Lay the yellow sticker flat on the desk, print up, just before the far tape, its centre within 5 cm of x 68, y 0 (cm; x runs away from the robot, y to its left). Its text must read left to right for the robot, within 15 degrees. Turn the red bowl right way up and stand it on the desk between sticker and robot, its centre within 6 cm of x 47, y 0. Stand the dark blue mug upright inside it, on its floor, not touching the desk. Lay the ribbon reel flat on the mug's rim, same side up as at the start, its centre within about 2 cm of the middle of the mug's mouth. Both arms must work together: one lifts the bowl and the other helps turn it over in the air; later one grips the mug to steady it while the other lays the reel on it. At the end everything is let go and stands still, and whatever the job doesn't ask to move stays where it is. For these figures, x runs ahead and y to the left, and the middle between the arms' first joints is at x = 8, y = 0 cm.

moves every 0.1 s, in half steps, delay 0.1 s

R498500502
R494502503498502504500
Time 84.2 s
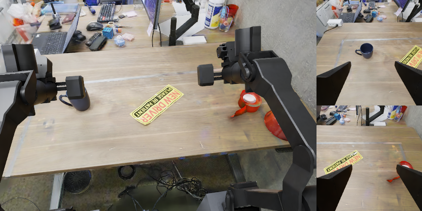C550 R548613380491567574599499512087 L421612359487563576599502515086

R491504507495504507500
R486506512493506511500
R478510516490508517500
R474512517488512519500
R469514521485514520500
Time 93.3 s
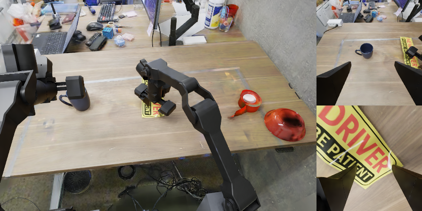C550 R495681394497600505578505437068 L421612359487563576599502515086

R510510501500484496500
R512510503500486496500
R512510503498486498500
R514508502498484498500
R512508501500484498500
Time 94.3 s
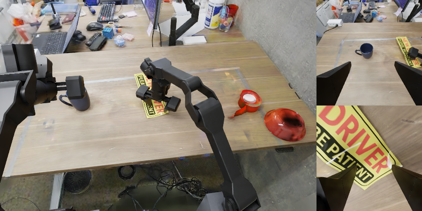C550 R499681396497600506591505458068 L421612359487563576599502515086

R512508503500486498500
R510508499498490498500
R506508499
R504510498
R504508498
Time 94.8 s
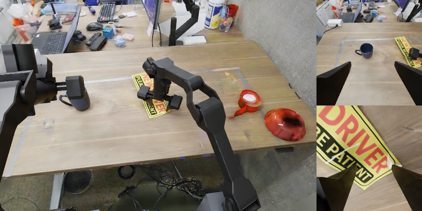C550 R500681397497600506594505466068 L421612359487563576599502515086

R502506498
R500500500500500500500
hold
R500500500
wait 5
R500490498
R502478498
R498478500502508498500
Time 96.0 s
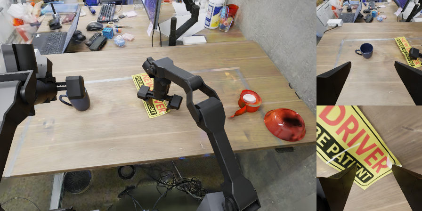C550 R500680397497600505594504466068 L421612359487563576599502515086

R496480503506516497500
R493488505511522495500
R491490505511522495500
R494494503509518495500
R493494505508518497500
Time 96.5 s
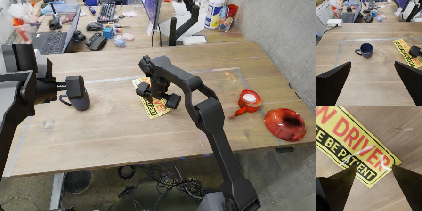C550 R499677397503599511588503453068 L421612359487563576599502515086

R493494505511520495500
R493496505509516495500
R496494503506508499500
hold
hold
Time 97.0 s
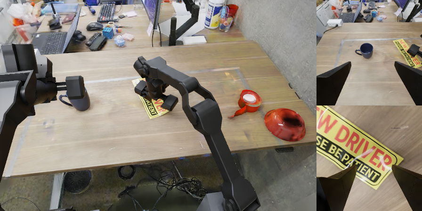C550 R498676398508598517583503444068 L421612359487563576599502515086

R498496500
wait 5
R500502500
R502508498
R502508498
R500510498498500500500
R500510498
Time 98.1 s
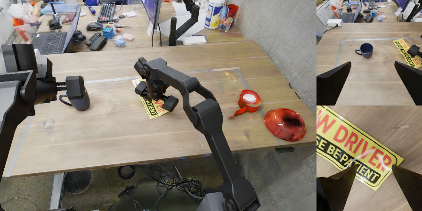C550 R499677398508598517583504444068 L421612359487563576599502515086

R502510500
R500510498
R500510498
R500510498498500502500
R502508500
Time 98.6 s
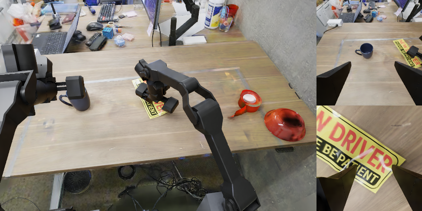C550 R499680398508598517583503444068 L421612359487563576599502515086

R500508500
R498510498
R500512498
R500500500
R500500500
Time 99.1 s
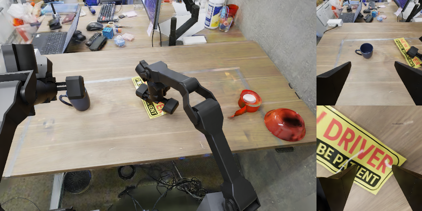C550 R499681397507598516582504443068 L421612359487563576599502515086

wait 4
R500504500
R500504500
R500504500
R501506508502490500500
R504506517502480500500
R504504521500476500500
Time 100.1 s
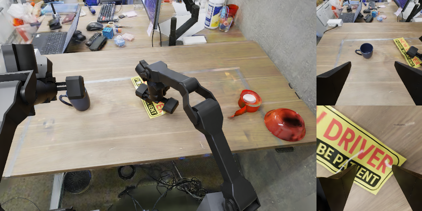C550 R499681398506598517585505447068 L421612359487563576599502515086

R504504515500484500500
R502506514500486498500
R504506517502482498500
R504506521502478498500
R504506515500482498500
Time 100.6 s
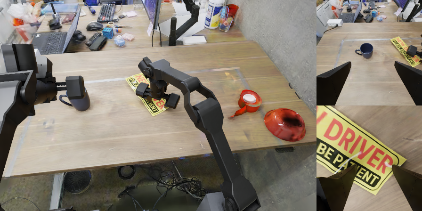C550 R499681403502598519592505462068 L421612359487563576599502515086

R504506515500484496500
R504504517502480496500
R504506519502478498500
R504506517502482498500
R504504517502484498500
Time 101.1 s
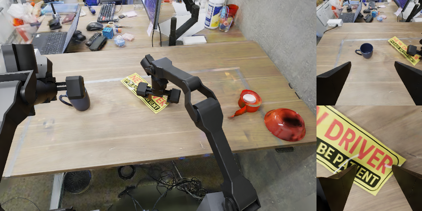C550 R499681407500598521598505478069 L421612359487563576599502515086

R504506517502480498500
R502506518502478498500
R502506514502484498500
R502510514502484498500
R502508516504480498500
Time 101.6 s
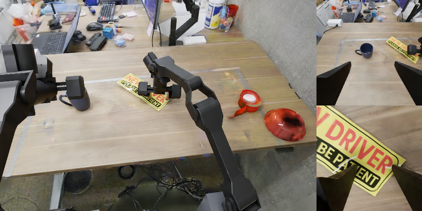C550 R499680412497597523600505494069 L421612359487563576599502515086

R504508519504476498500
R505510513502484498500
R503508512502484498500
R504510515504480498500
R504508519506478499500
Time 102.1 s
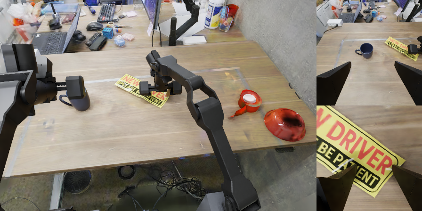C550 R500680416493596526599505510069 L421612359487563576599502515086

R505510513502484498500
R503508512502484500500
R502508516504480500500
R506508519506478499500
R503506512504484500500
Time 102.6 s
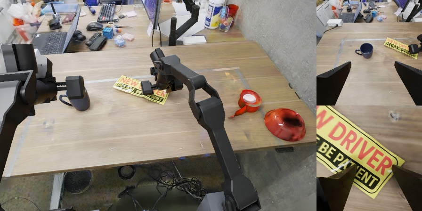C550 R500680421487595529596505527069 L421612359487563576599502515086

R505508511504484500500
R502508514506480501500
R504510519508478501500
R503510512504486500500
R503510510504486500500
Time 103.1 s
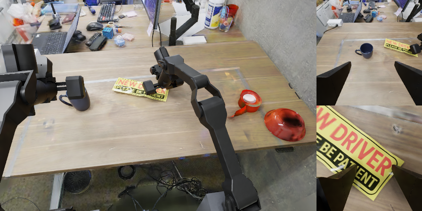C550 R500680425480593532590505543069 L421612359487563576599502515086

R503508510506484503500
R505510513506482503500
R505508513506484503500
R503510506502492502500
R502512504502492502500
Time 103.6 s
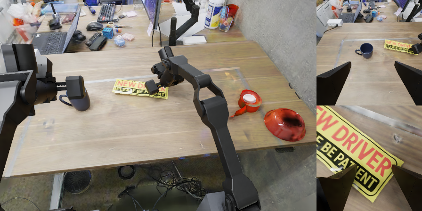C550 R500680428473590534584505554069 L421612359487563576599502515086

R501510506504490502500
R505512509504490502500
R503512508504490502500
R503512506502490500500
R502514504502490500500
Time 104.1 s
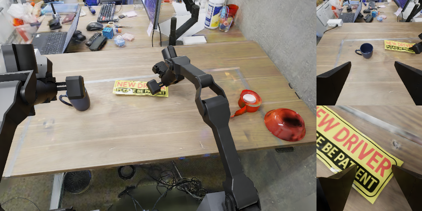C550 R500680430467587536579505561069 L421612359487563576599502515086

R503512506504490502500
R505512507504490502500
R503514506502490502500
R502516504502490502500
R503514506503490504500
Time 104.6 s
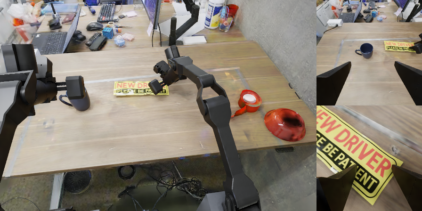C550 R500680433461584537573504568069 L421612359487563576599502515086

R503514506502490504500
R503512504500494502500
R502514498
R502516496
R502516496
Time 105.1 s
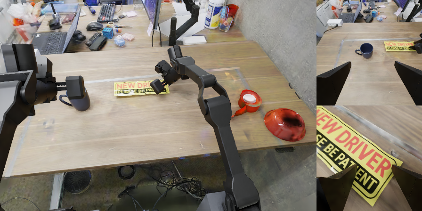C550 R500679434456582537569505572069 L421612359487563576599502515086

R502514496
R500500500500500500500
R500500500
hold
R500504500
R502506498
R500504498
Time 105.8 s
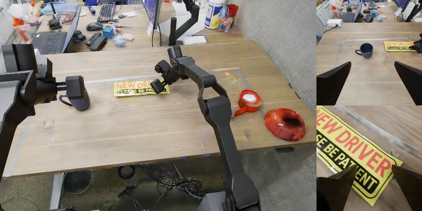C550 R500679434456582537569505572069 L421612359487563576599502515086

R500504498
R500506498
R500506498
R502506498
R502506500
R502506500
R500504498
R502494498
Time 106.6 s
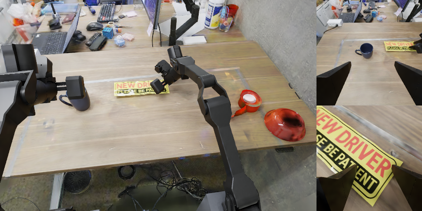C550 R500679434456582537569505572069 L421612359487563576599502515086

R502482498
R505462489498500500507
R508444481500500500507
R513430471502500500514
R514424463502500500510
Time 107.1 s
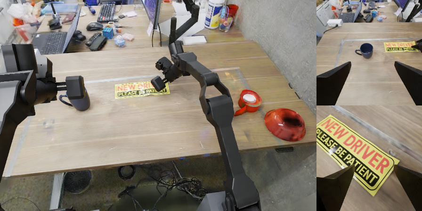C550 R501672432457583536569505572078 L421612359487563576599502515086

R509452477500500500506
R503480494
hold
hold
R500494500
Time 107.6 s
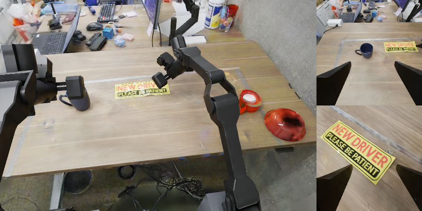C550 R502665428457583535569505572085 L421612359487563576599502515086

R500496500
R500496500
hold
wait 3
R512500501502500498500
R543500507503502494500
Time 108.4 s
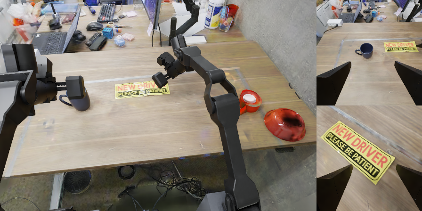C550 R503664428457583536569505572085 L421612359487563576599502515086

R589502513504504486500
R638504512502506480500
R675504505503508474500
R703506488500508470500
R721506470498508466500
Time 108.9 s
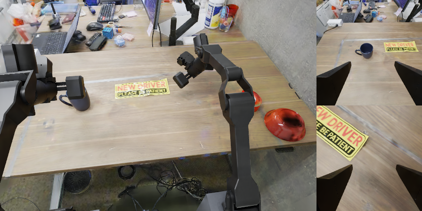C550 R533665429470587539572494569085 L421612359487563576599502515086

R730506447494506465500
R731506425490504465500
R723506400484504468500
R706504379481502470500
R683504367479500473500
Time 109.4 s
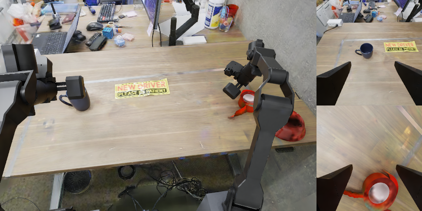C550 R589666411497595531570480568085 L421612359487563576599502515086

R657504362478500479500
R629504364478500483500
R599502377479498487500
R573502394481498492500
R550500417486498496500
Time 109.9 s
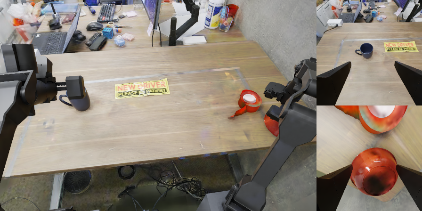C550 R622666378510598514566483573085 L421612359487563576599502515086

R526502451492500497500
R510500481
hold
hold
hold
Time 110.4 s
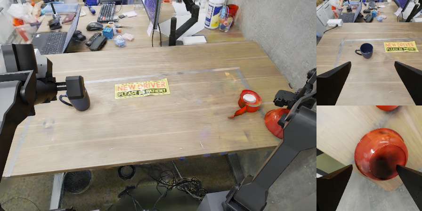C550 R627666370511599510566485574085 L421612359487563576599502515086

hold
R502502500502500498500
R502506500504500497500
R504510500507500495500
R504508500507500493500
R504510500507500495500
R502510498507500495500
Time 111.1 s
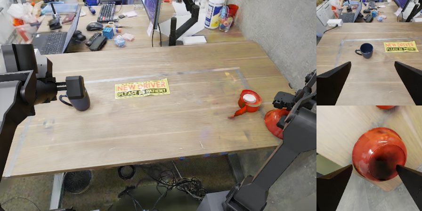C550 R627667370515598514565479573085 L421612359487563576599502515086

R502506500504500497500
R500506500
R502508500502500498500
R502510500
R500510500
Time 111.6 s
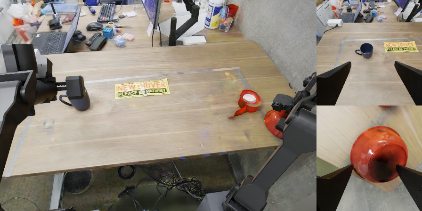C550 R628669370517597517565476572085 L421612359487563576599502515086

R500508500
R498512500
R500510500
R500512498502500498500
R500510500
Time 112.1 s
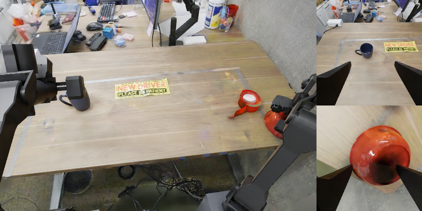C550 R628671370518597518565475572085 L421612359487563576599502515086

R500510500
R502508500
R500510498
R500510500
R500500500
